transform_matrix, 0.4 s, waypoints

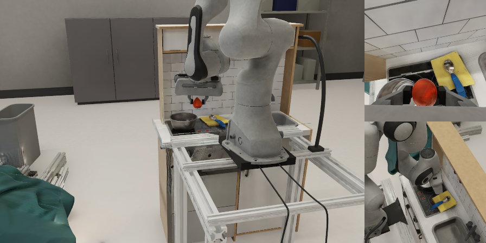R 390 76 102, 20 0 -98, -19 -98 -4, 38. Camera -901 416 499, 92 -19 -34, -21 -98 0
matrix: 0.960 -0.192 0.203 0.390 -0.197 -0.980 0.004 0.076 0.198 -0.044 -0.979 0.102; gripper: 0.038

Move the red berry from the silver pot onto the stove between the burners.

matrix: 0.832 -0.517 0.201 0.399 -0.529 -0.849 0.003 0.065 0.169 -0.109 -0.980 0.060; gripper: 0.034
